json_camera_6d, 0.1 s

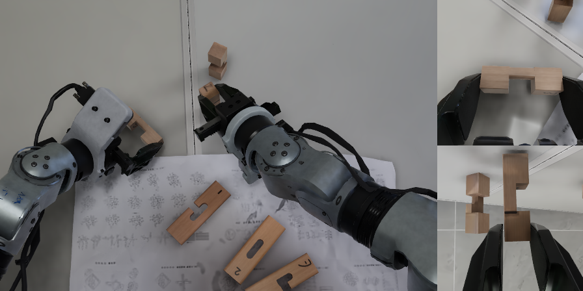R -10 -65 698, -46 -50 73, -83 52 -17, 19. L -107 -21 733, 56 -33 76, 71 67 -23, 65. Camera 708, 0 -31 -95
{"right": {"position": [-0.010, -0.065, 0.698], "rotation": [0.300, 0.691, 0.657, -0.834, 0.524, -0.170], "gripper": 0.019}, "left": {"position": [-0.107, -0.021, 0.733], "rotation": [0.425, -0.667, -0.612, 0.709, 0.666, -0.233], "gripper": 0.065}}

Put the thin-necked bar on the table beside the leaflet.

{"right": {"position": [-0.009, -0.063, 0.700], "rotation": [0.292, 0.705, 0.647, -0.839, 0.514, -0.180], "gripper": 0.034}, "left": {"position": [-0.106, -0.020, 0.733], "rotation": [0.433, -0.665, -0.609, 0.708, 0.668, -0.226], "gripper": 0.077}}
